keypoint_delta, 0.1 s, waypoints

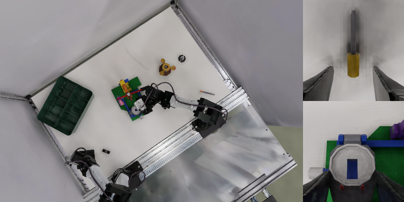R -75 1337 58, -79 46 -41, -46 -1 89, 58. L -384 1403 -242, -42 91 -2, -5 0 100, 47. Camera 1425, 0 100 8, 100 0 0

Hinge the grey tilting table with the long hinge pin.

R500501501481498535519499462 L499500500504500458498500545
